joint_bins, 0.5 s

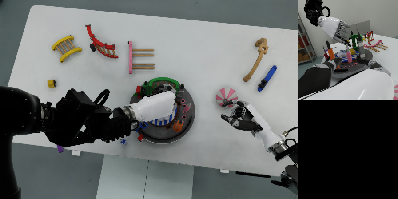R joints 19 -58 29 93 -34 2 24, 372 -208 89, 19 98 9, 96 -17 -22, 29, tips -25 134 201, -32 180 214, -39 127 163, -60 130 156, -82 134 150. L joints -99 12 43 -97 128 10 33, 400 -7 71, 48 1 -88, 3 -100 1, 64, tips 27 103 189, 27 198 197, 37 127 148, 58 132 142, 80 136 135. Camera 184 -1 773, 29 4 -96, 9 -100 -1

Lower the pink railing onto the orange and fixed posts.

128 128 128 128 128 128 128 95 128 128 128 128 128 128 128 128 128 128 128 128 128 128 128 141 128 125 136 150 127 126 193 128 128 128 128 128 128 128 128 128 128 128 128 128 128 128
